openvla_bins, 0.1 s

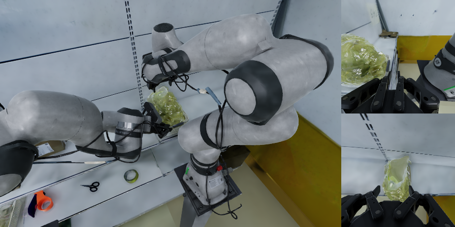R -44 -129 950, -5 48 87, 88 -38 27, 89. L -11 73 930, 72 13 68, 46 65 -61, 23. Camera 874, 0 -68 -73

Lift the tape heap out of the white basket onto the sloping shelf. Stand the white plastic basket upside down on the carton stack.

127 130 133 128 128 128 255 130 126 135 129 128 128 67
